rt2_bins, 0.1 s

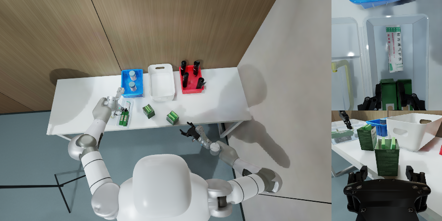R 432 -164 92, 71 66 -26, 68 -73 0, 71. L 599 296 67, 22 -4 -97, -16 -99 0, 27. Camera 64 -21 1286, 39 -1 -92, -5 -100 -1

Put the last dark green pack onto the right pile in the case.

0 128 128 128 128 128 128 0 128 128 132 128 128 128 115
